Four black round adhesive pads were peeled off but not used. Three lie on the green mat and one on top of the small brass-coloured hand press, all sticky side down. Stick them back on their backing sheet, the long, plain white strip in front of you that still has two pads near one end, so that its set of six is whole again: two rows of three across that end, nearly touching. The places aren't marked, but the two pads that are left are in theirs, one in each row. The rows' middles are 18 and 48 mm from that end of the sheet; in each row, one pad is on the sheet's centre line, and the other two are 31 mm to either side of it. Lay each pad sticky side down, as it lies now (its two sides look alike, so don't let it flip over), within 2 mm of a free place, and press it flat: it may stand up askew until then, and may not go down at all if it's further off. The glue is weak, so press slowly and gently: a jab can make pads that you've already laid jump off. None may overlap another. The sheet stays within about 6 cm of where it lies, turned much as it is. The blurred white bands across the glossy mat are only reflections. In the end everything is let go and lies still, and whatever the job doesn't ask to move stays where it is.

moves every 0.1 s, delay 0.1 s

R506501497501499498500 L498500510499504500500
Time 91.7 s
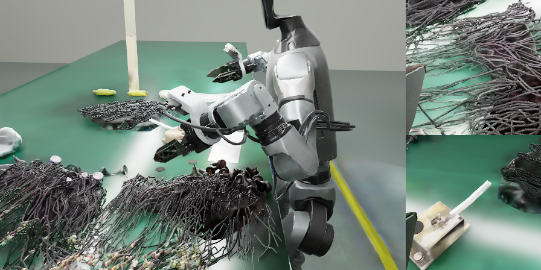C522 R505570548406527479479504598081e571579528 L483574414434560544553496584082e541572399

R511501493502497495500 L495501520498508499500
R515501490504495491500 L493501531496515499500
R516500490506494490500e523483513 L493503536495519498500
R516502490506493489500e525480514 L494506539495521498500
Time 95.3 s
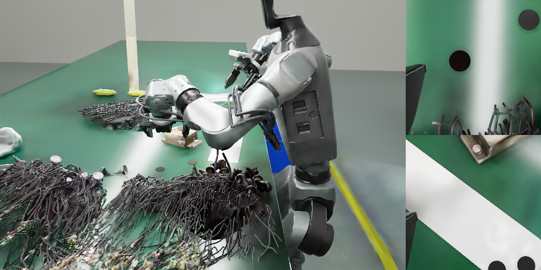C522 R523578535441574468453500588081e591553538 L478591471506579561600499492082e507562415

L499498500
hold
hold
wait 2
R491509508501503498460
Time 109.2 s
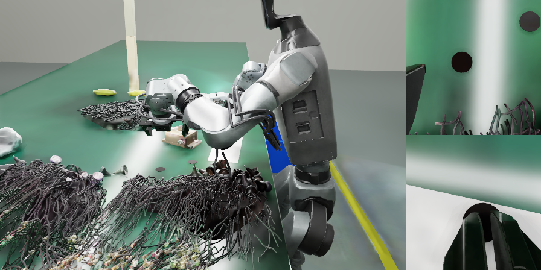C522 R516616551459591498496500600005e573565541 L478591471505579561600499492082e507562414

R500502500
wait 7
R500499500
R501497500
R500489498500496500528
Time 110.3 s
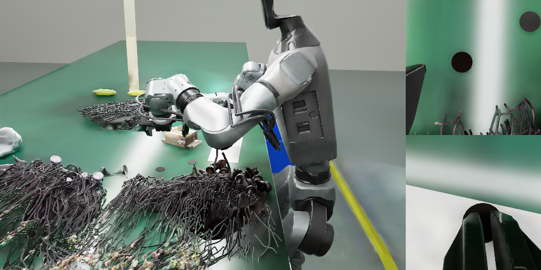C522 R516616551459591498495500600005e573564542 L478591471505579561600499492082e507562414

R498481496500491500528
R496476493499484500516
R494476491499480500500
R492477488499478501500
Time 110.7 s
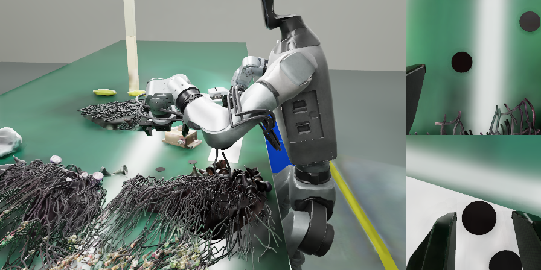C522 R515609551460592494480498598033e572559545 L478591471505579561600499492082e507562414

R492480484499477501500
R490482483499477501500
R489483483499477500500
R488485483500477500500
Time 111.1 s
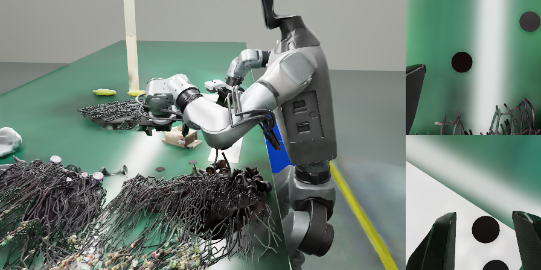C522 R511602546463591482454498589033e570552548 L478591471505579561600499492082e507562414

R489488484500477500500
R488490484500478499500
R488491484500478499500
R488494484501478499500
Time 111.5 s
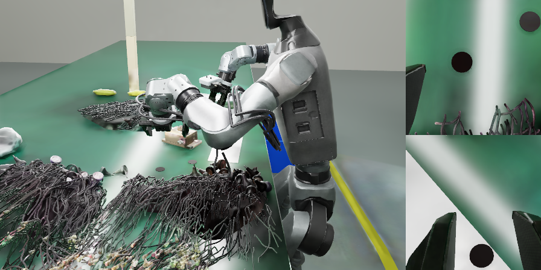C522 R506597539468591473431497572033e564548550 L478591471505579561600499492082e507562414

R490497484501478499500
R489498485501478499500
R489499485501478498500
R488501484501478498500
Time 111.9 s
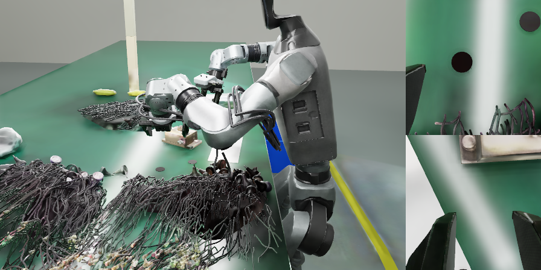C522 R501596534475591467416496553033e558548550 L478591471505579561600499492082e507562414

R488502485501478498500
R488504486501478499500
R487504487502478499500
R487505487502478499500
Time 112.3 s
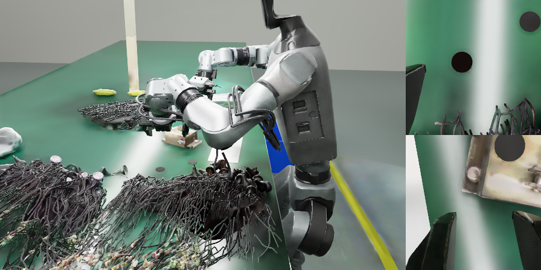C522 R495597527486591461403496525033e548551548 L478591471505579561600499492082e507562414

R486506487502479499500
R492504493501487499500e483494496
R493504495501488500500e485492496
R493504493499487499500
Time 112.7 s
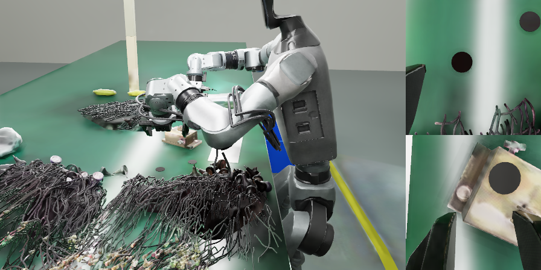C522 R492599524495592462400497504033e540552545 L478591471505579561600499492082e507562414

R491505490499486500500
R494502496500492500500
R495501498500494500500
R494499496500493501500e489493496
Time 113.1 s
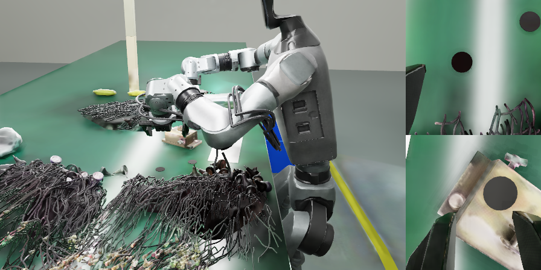C522 R490601521501592461400497492033e535552543 L478591471505579561600499492082e507562414

R493499495500492501500e487491495
R494501495499492500500
R494502495499493500500
R494500496499494500500
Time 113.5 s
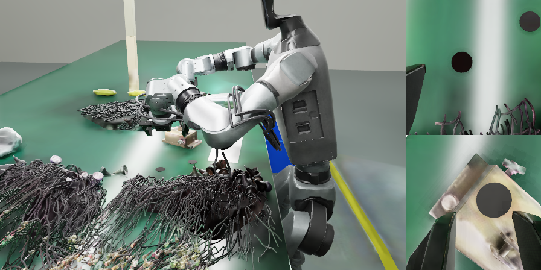C522 R488602519504592462402497483033e532551542 L478591471505579561600499492082e507562414

R496498499500496501500
R496497500
R497495499
R497495500
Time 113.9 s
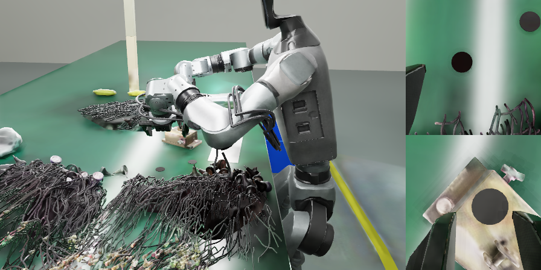C522 R487603519506592462402497478033e530551540 L478591471505579561600499492082e507562414

R497495499
R497495499
R497496499
R498497499
